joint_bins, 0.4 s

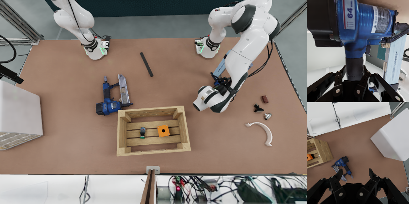R joints -2 0 -3 -86 -1 89 11, 565 -568 505, 6 -4 -100, -26 -97 2, 90. L joints 1 46 -24 -103 52 52 9, 391 595 175, -55 83 4, -83 -55 -5, 61. Camera 824 27 937, -34 -2 -94, 0 100 -2

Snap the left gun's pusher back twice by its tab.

128 128 128 128 128 128 128 255 129 131 131 138 120 125 126 243
